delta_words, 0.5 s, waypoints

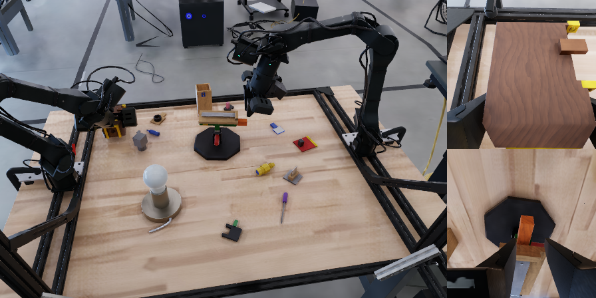R 75 579 787, -29 96 -1, 12 2 -99, 26. L -380 662 830, -10 73 68, 99 -1 15, 72. Camera 726, 0 69 73, 100 0 0

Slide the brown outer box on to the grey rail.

R right 1 up 11 tipaway 2 ccw 10 tipleft 3 open 4 L right 14 up 27 near 6 tipnear 3 cw 3 tipright 6 close 41
